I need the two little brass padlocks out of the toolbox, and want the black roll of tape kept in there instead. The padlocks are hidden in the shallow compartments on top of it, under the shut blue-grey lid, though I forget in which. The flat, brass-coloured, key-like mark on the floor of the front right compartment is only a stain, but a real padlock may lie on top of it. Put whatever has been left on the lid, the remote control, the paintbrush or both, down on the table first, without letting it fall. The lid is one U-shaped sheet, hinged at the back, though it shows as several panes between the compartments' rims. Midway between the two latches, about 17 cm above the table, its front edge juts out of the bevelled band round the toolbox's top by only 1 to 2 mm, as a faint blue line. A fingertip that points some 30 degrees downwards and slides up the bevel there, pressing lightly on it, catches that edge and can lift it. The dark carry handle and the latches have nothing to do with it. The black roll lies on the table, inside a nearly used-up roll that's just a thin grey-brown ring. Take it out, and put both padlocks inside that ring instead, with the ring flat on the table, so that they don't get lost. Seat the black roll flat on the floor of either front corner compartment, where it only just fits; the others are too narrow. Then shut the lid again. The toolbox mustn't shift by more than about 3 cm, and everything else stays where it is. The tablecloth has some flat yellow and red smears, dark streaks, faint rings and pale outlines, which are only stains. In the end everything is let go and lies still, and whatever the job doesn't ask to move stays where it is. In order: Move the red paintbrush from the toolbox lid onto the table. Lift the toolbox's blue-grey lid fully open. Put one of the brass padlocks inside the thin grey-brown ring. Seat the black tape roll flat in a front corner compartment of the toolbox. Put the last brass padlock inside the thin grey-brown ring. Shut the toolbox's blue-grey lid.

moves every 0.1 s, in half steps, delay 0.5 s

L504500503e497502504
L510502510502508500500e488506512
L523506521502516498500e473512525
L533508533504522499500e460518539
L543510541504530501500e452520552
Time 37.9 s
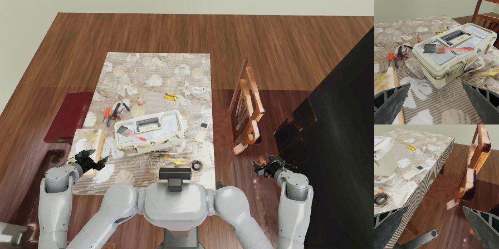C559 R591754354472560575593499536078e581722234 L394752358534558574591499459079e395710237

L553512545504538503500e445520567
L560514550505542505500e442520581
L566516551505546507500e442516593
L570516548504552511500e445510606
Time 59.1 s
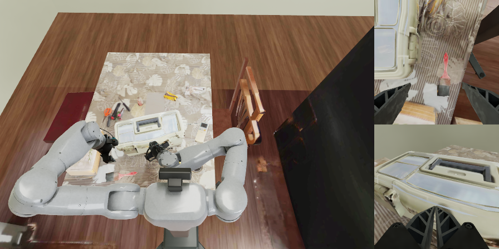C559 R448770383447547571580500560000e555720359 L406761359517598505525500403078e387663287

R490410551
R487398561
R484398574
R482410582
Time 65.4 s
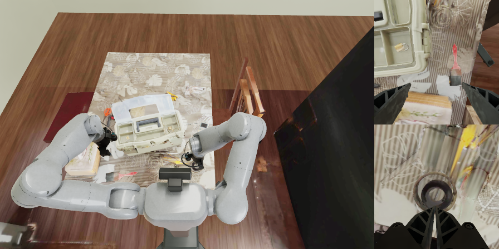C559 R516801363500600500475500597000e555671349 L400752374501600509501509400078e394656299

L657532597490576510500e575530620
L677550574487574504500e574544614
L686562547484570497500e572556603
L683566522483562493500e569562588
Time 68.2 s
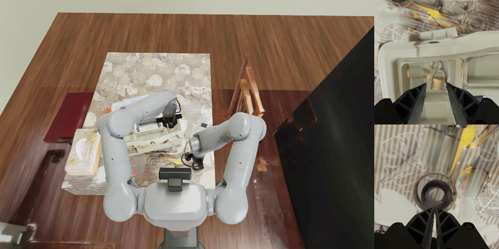C559 R516801363500600500475500597000e555671349 L476775409500600500403500476030e432676354

L498502500500500500481
L498460500
L498420498
L492412476
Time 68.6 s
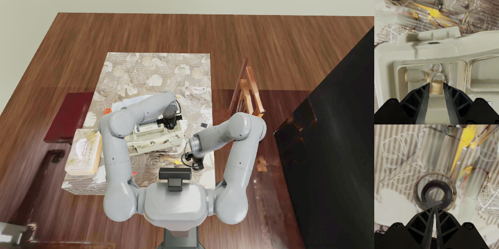C559 R516801363500600500475500597000e555671349 L476776409500600500403500476020e432675354

L479428447
L469440429
L469440427
L469440425
L469440427
L483462460
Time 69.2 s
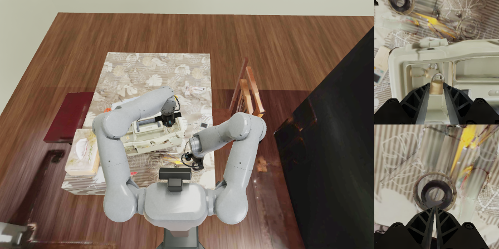C559 R516801363500600500475500597000e555671349 L473762403500600499403500475020e427668348

L496486491
hold
hold
hold
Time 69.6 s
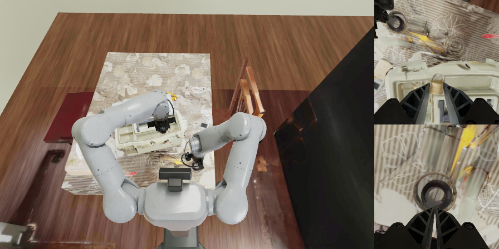C559 R516801363500600500475500597000e555671349 L467751387500600499403500476020e418660338

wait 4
L495502493e499498496
L482510476500498502490e489492484
L466522453501498504490e480486468
L454532430e470482454
L450538411499498504490e464482444
L453540402e462486440
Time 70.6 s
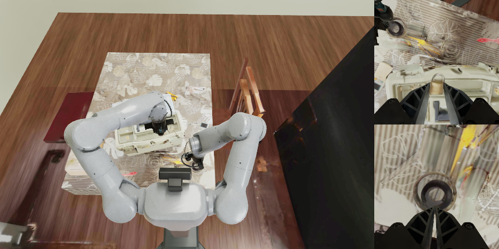C559 R516801363500600500475500597000e555671349 L466749385500600500403500476020e414657333

L464540398498502498490e464490440
L474536401e466494443
L485528420499502496490e474498456
L493518450e485500473
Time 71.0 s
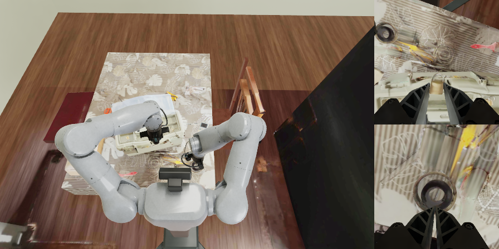C559 R516801363500600500475500597000e555671349 L458756372497600501404498474020e409655325

L496506479e494500489
L499500496
hold
hold
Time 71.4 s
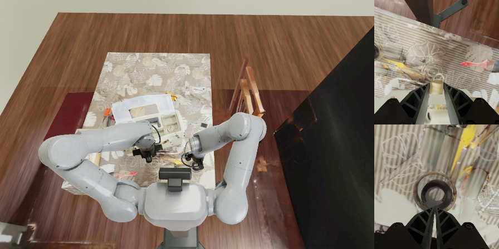C559 R516801363500600500475500597000e555671349 L452763352500600500403500475020e403653315

hold
R498512500500500500514
R496522501500498500506
R496522499
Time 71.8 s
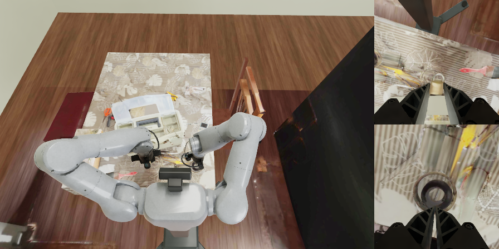C559 R516801364500600500475500597002e555672350 L452764351500600500403500475020e402653313

R496522499
R496526499
R498522498
R498522498
R500526500
R500530498
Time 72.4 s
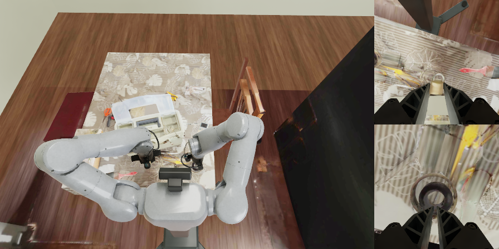C559 R515805364500600500474500597003e554674351 L452764351500600500403500475020e402653313

R500528498
R500516498498500502532
R500506498500500500532
R500502500500500500519
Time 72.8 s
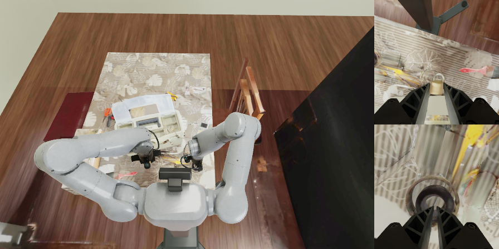C559 R514811364500600500474500597003e552678354 L452764351500600500403500475020e402653313

R500502500500500500516
R500502500500500500516
R500502500500500500516
R500486500500500500516
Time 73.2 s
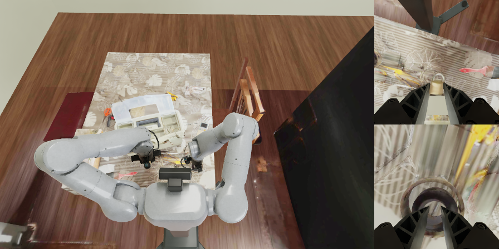C559 R514813364500600500474500597018e552681355 L452764351500600500403500475020e402653313

R500472500500500500516
R492436509502500500514
R484408519504502501508
R473396538506500503500
R469398543507500503500
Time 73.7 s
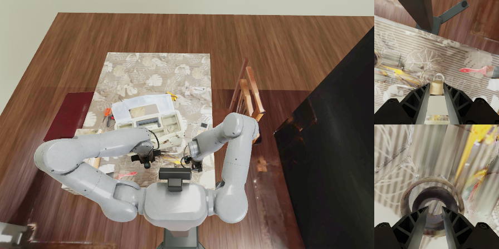C559 R514812364500600500474500597020e552679354 L452764351500600500403500475020e402653313

R466398549510500502500
R465400546508500501500
R465400546508500501500
R465400544508500501500
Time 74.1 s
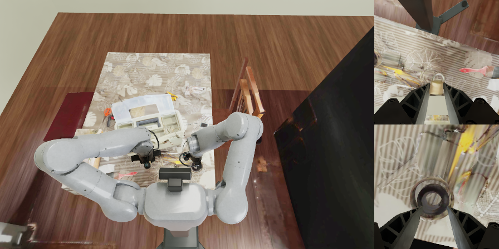C559 R512797365500600499474501597034e553670348 L452764351500600500403500475020e402653313

R465400544510500502500
R465400544510500502500
R478438528
R491478515
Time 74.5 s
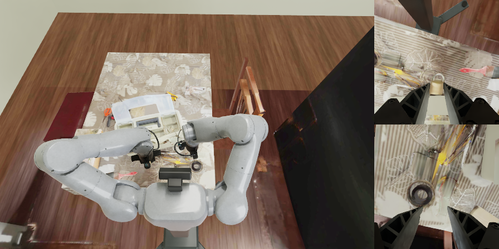C559 R504775374499600503474497597034e552658340 L452764351500600500403500475020e402653313

hold
hold
hold
R504508499498500500500e507508507
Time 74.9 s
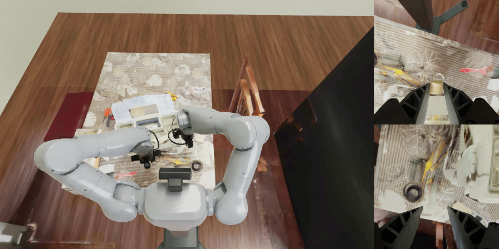C559 R499760381498600507474492596034e550654335 L452764351500600500403500475020e402653313

R512538492494496497500e521528528
R522574482490494498500e543558551
R527606466488492500500e561588564
R531622457488492500500e571612564
R530628451487494502500e573628555
R528622450489498504500e572630538
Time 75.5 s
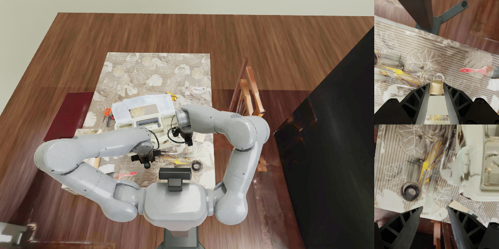C559 R501765381500600506472494596034e554659339 L452764351500600500403500475020e402653313

R528608450493502503500e563620520
R523584455495504503500e550594505
R512552468495502503500e531560500
R505522485e514526499
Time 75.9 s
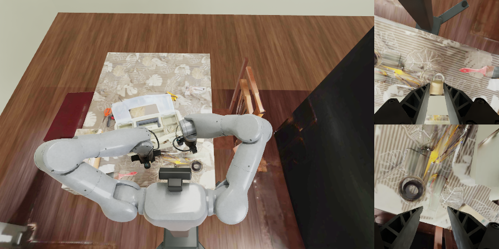C559 R507785376502600503466498594034e564675347 L452764351500600500403500475020e402653313

R500506492
hold
hold
hold
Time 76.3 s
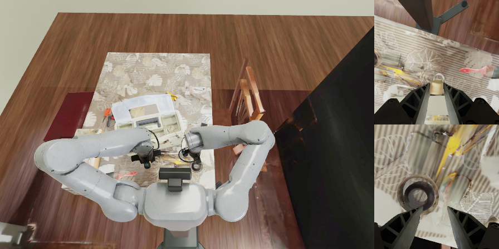C559 R512802370500600501467499594034e573693351 L452764351500600500403500475020e402653313

hold
hold
hold
hold
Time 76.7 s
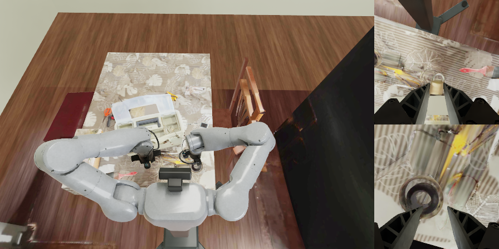C559 R512802369500600500467500594034e575695351 L452764351500600500403500475020e402653313

R506504491500488500485
R514506482500476500485
R516506479498476500491
R516504481500476500500
R516504481500476498500
R516504481498478498500
R510502490500486500500
R508504489500486500500
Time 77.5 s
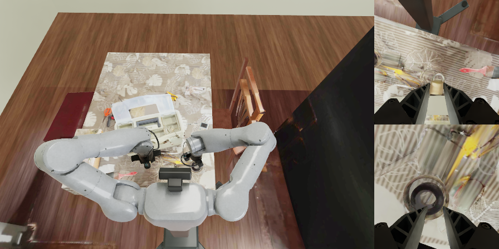C559 R513804366499600500455500589020e575694350 L452764351500600500403500475020e402653313

R508504487500482500500
R511504486500482500500
R510504488500484498500
R508502491500490498500
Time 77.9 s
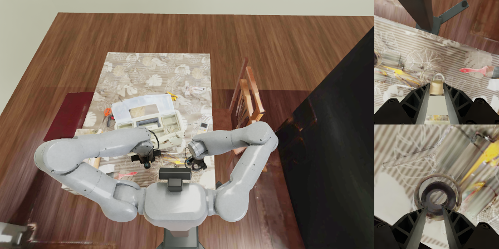C559 R516805362500600500442500581020e575692350 L452764351500600500403500475020e402653313

R505506497
R502510500
R502512500
R502510498
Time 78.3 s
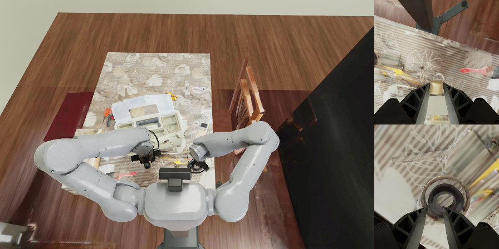C559 R518806359500600500432500573020e576691349 L452764351500600500403500475020e402653313

R502510498
R502508500
R502508500
R502508502
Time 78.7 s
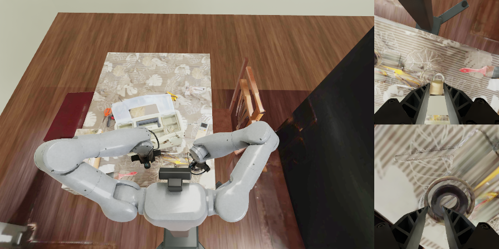C559 R518807359500600500431500572020e575691350 L452764351500600500403500475020e402653313

R502508500
R502508500
R502508500
R502508502
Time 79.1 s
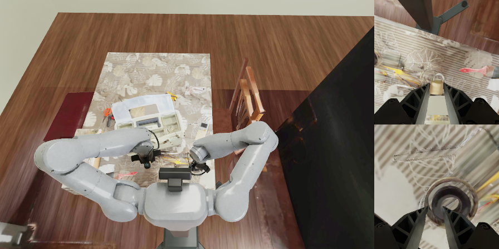C559 R518809359500600500431500572020e575692350 L452764351500600500403500475020e402653313

R502506502
R500508502
R500508500
R502504500
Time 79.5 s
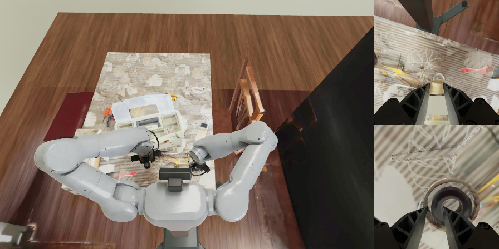C559 R518810359500600500431500572020e575693351 L452764351500600500403500475020e402653313

hold
hold
hold
hold
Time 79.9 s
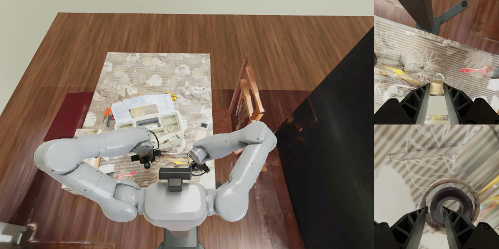C559 R518812359500600500431500572020e574694351 L452764351500600500403500475020e402653313

R502502502
R500502500
hold
hold
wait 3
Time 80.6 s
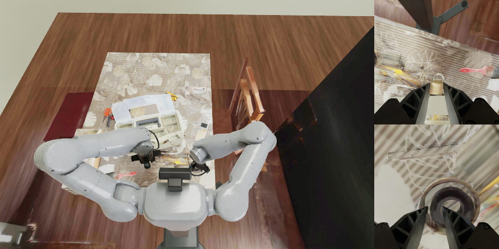C559 R518812359500600500431500572020e574694351 L452764351500600500403500475020e402653313

hold
hold
hold
R500502500
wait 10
R500502500
hold
R500500500500498500481
R500500500500498500481
R500500500500500500489
R500500500500500500489
R500500500500500500489
hold
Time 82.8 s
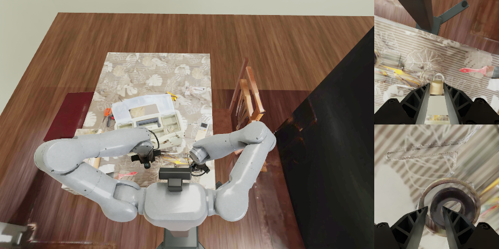C559 R518812359500600500430500572013e574694351 L452764351500600500403500475020e402653313

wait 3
R500494500
R500488500
R500456500
R500426502
R497446507
R497480507
hold
hold
